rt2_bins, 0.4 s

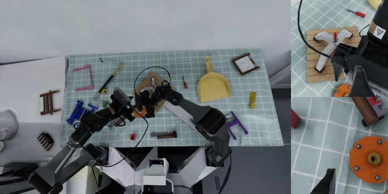R 240 69 93, -14 48 -87, 97 25 -1, 94. L 226 96 270, 51 -58 -64, -75 -66 0, 37. Camera 0 -11 1062, 30 6 -95, 1 -100 -6

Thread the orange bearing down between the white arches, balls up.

0 128 129 123 129 127 131 15 128 128 128 128 128 128 159
